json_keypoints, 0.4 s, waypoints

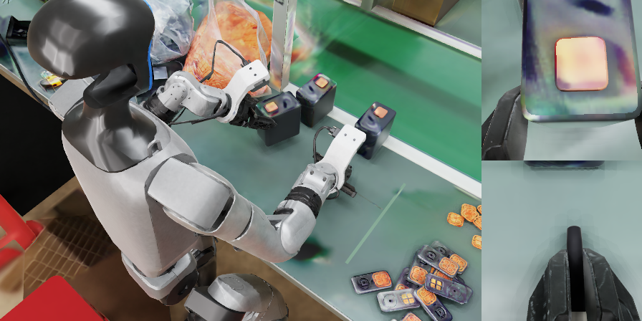R 401 -158 12, 78 5 -63, 7 -100 0, 9. L 336 25 104, 75 -29 -59, -33 -94 4, 56. Camera -194 -421 825, 44 43 -79, 70 -71 0
{"right": {"points": [308.0, -163.9, 87.0, 400.3, -143.8, 11.6, 402.3, -172.3, 11.8]}, "left": {"points": [245.8, 59.7, 174.9, 323.7, -10.2, 105.1, 348.5, 61.1, 102.3]}}

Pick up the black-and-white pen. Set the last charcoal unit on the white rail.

{"right": {"points": [303.8, -164.7, 103.1, 394.7, -126.0, 27.8, 399.4, -189.8, 27.9]}, "left": {"points": [288.8, 11.5, 169.4, 386.0, -24.6, 101.4, 389.3, 37.5, 101.6]}}
